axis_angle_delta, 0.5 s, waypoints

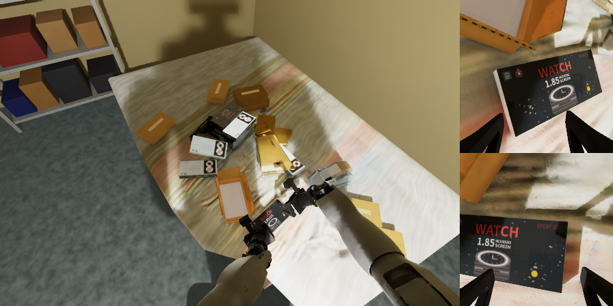R 589 -197 98, 19 47 -86, 72 -66 -20, 77. L 470 -64 103, 66 -15 -74, 36 -80 48, 55. Base. Camera 159 58 1045, 60 0 -80, 0 -100 0

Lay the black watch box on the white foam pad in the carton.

right position: 0.0 0.6 -5.0; rotation: 0.03 0.71 0.70 0.9; gripper: 7.8
left position: 0.5 0.4 -5.3; rotation: 0.48 0.73 0.49 0.9; gripper: 5.6
